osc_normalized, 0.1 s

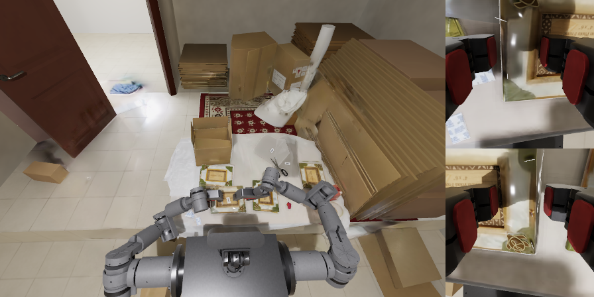R 463 -127 42, 31 15 -94, 5 -99 -14, 77. L 455 74 44, 31 -16 -94, -7 -99 15, 73. Camera -81 49 1256, 64 -4 -77, -4 -100 2

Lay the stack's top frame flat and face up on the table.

[-0.003, 0.000, -0.005, 0.000, 0.000, 0.000, -0.45, 0.002, -0.001, -0.005, 0.000, 0.000, 0.000, -0.47]
